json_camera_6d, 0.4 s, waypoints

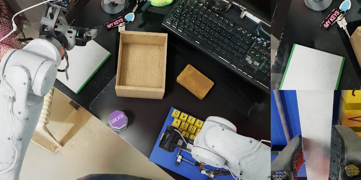R 198 189 1001, 6 29 96, 42 -88 24, 24. L -152 -186 885, 29 -61 73, 94 34 -9, 120. Camera 1079, 0 -26 -97
{"right": {"position": [0.198, 0.189, 1.001], "rotation": [-0.906, -0.386, 0.173, 0.418, -0.877, 0.238], "gripper": 0.024}, "left": {"position": [-0.152, -0.186, 0.885], "rotation": [0.196, -0.713, -0.673, 0.936, 0.340, -0.087], "gripper": 0.120}}

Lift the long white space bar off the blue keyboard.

{"right": {"position": [0.194, 0.192, 0.990], "rotation": [-0.907, -0.384, 0.172, 0.417, -0.877, 0.239], "gripper": 0.012}, "left": {"position": [-0.152, -0.186, 0.885], "rotation": [0.196, -0.713, -0.673, 0.936, 0.340, -0.087], "gripper": 0.120}}
